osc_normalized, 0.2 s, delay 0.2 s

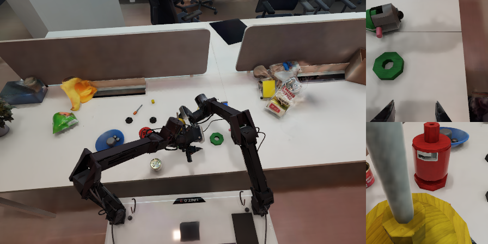R 392 28 83, -27 90 -35, 96 28 -2, 74. L 244 -67 153, 12 -79 -60, -99 -9 -8, 34. Camera -153 14 913, 57 -2 -82, -6 -100 -2

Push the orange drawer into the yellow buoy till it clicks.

[-0.003, 0.000, 0.000, 0.000, 0.000, 0.000, 0.26, 0.000, 0.000, 0.000, 0.000, 0.000, 0.000, 0.20]
